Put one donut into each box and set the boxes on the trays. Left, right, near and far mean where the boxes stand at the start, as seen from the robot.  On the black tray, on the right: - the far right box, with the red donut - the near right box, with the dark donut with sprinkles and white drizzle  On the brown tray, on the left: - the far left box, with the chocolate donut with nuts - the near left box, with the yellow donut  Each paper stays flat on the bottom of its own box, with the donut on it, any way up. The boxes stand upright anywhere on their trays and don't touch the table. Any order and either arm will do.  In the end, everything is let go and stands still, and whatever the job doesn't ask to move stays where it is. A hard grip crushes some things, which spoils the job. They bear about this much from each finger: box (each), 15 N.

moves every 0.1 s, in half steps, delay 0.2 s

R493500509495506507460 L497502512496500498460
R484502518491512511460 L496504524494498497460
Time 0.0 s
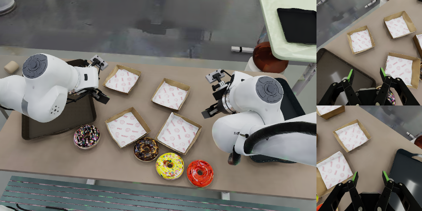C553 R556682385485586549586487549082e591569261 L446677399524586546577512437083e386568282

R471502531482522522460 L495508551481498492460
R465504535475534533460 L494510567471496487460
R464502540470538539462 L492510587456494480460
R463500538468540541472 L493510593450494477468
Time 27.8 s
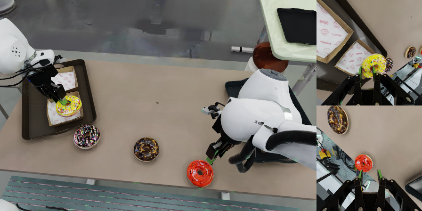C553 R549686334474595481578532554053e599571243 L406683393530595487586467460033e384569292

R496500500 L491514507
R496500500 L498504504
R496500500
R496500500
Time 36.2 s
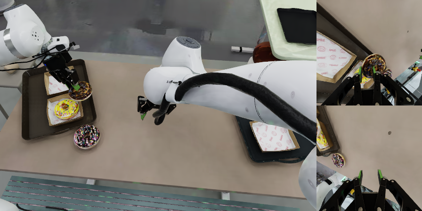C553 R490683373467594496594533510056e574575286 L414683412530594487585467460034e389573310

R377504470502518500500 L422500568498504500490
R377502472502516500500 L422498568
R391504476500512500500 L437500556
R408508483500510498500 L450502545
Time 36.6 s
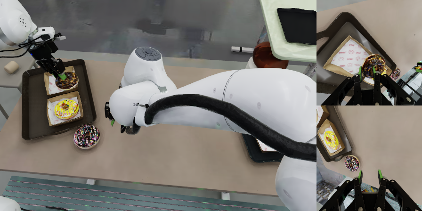C553 R460683364467594501594533496056e564579289 L394683429530594486585467459034e387580324

R441516494502506498500 L472510527
R462522498 L482514518
R486516505 L493510507
R497504506 L498500504
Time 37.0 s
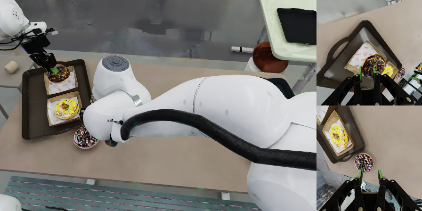C553 R446685360467595502594533492056e557583292 L387685435529594485585467458034e385584331

hold
hold
hold
hold
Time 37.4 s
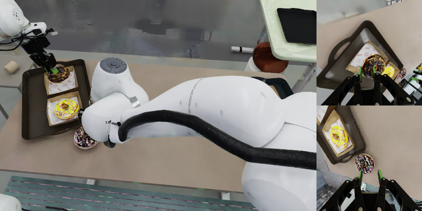C553 R445686361467595503594533492056e555584292 L386686436530594485585467458034e385585332

hold
hold
R492518501 L500516498500498500490
R486536499 L502532496500496500490
R478550502 L500548498
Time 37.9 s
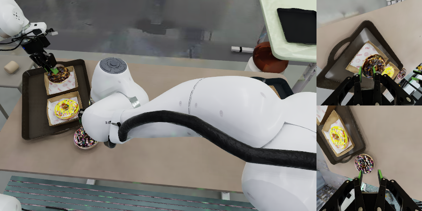C553 R445687361468595503594532492056e554585293 L387686436530594485585467459034e385585333

R480548504 L500546500
R486532503 L500534502
R490522503 L502524502
R494508501500502500460 L500510502502500500514
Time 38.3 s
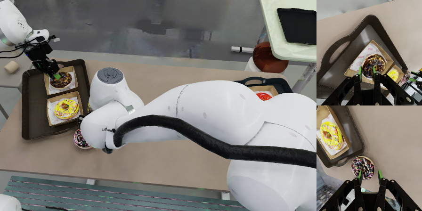C553 R442696361468595503594532492056e551588295 L386694435530594485585467460034e385587334

R496504500500502500460 L500502502500500500510
R496500502500500502460 L498494500500498500510
R498502502500500502460 L498488500
R500486502500500500466 L496478500
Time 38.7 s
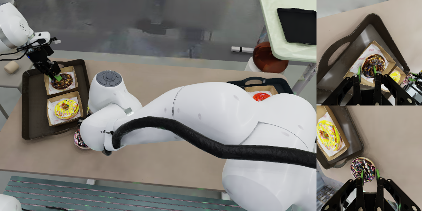C553 R441698361468595503594532491034e550589296 L387696435530594486586467460044e385587335

R500470500500500500466 L494470501
R510438499500500500466 L492458501
R520422498 L492448497
R560442498498504500490 L493438491
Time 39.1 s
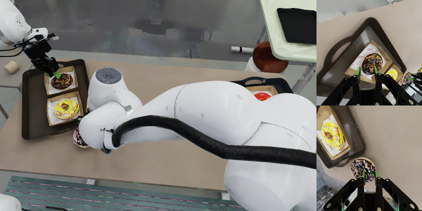C553 R441693361468595503594533491034e551588295 L386691436530594486586467461044e385586333

R592474497498506500490 L494434484
R620500498500506500490 L496438480500502502539
R624498494502508502490 L496442478500502502539
R628498494500510502490 L498454482498500502537
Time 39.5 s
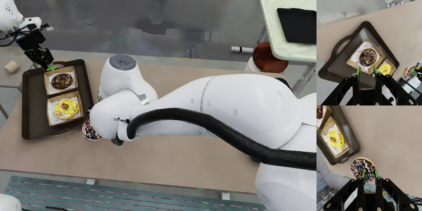C553 R455684362468595503594532488034e561580289 L385677434530594486586467460045e384582328

R630500495500508502490 L498464484498498500528
R628500496500508502490 L499478492500500500520
R626498496500510502490 L497484494500500500511
R628498494502512500490 L498494496
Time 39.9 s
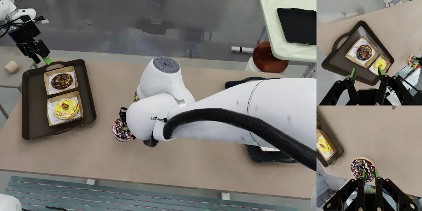C553 R483683361468595506593532482034e575573279 L385668431530594486586467460076e384579324

R626498496502512500490
R626500496502510500490
R628500496500510502490
R628500496500512502490
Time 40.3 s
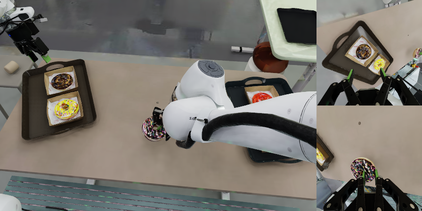C553 R510683361469595509591532473034e588569267 L385666430530594486585467460083e384579323

R628498494500512500490
R626498496500510500490
R628498496500510500490
R628500498500512500490
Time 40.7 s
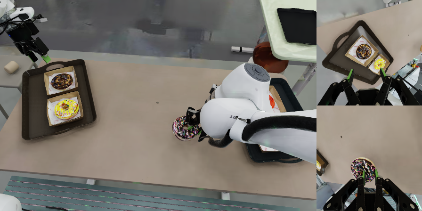C553 R537683360470595512588533465034e597569256 L385666430530594486586467460083e384579323

R628500496500510500490
R626500496502510500490
R628498496500510500490
R626500494500508498490
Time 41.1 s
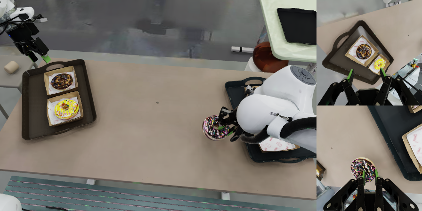C553 R568683360470594515584533456034e602571245 L385666430530594486586467460083e384579323

R628498498500508500490
R629498500500508500490
R626498498500506500490
R610500499500504498490
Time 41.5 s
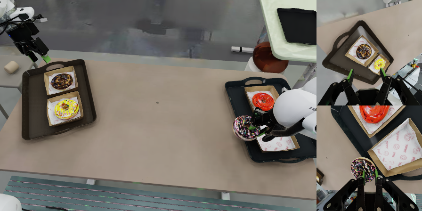C553 R592683359472594517581533451034e603572241 L385666430530594486586467460083e384579323

R594504499500504500490
R560510500
R540514500
R514510503
